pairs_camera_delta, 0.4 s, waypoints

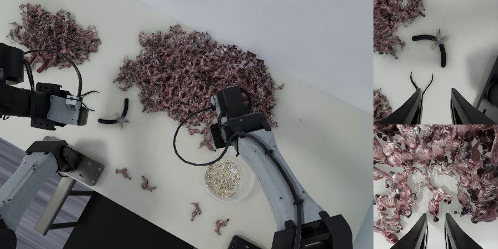R 116 26 740, -2 7 100, 96 -27 4, 22. L -286 -36 629, 35 6 93, -14 99 -1, 36. Camera 753, 0 -15 -99

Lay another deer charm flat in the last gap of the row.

R: position x=+0 y=+0 z=+1 grip=-17 | L: position x=+0 y=+0 z=+0 grip=+1
